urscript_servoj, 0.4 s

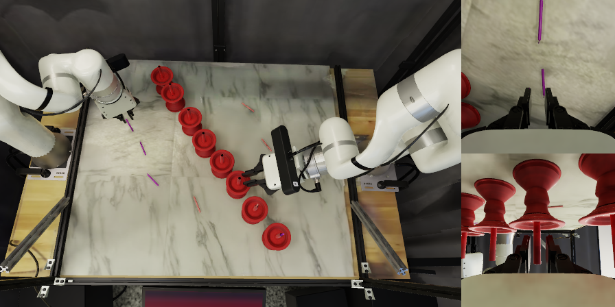R joints 17 -11 -21 -166 31 173, -109 -103 109, -13 87 -47, -99 -14 0, 19. L joints 22 -30 -10 2 39 -99, 107 288 63, 4 -2 -100, -49 87 -4, 18. Camera -341 -27 947, 35 -3 -94, 1 -100 3
servoj([0.2955, -0.1846, -0.3632, -2.8996, 0.5464, 3.0145]) # right
rq_move(202) # right
servoj([0.3912, -0.5274, -0.1791, 0.0378, 0.6722, -1.7278]) # left
rq_move(202) # left

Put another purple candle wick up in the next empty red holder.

rq_move(200) # right
servoj([0.5217, -0.4640, -0.1410, -0.0103, 0.6054, -1.6274]) # left
rq_move(199) # left
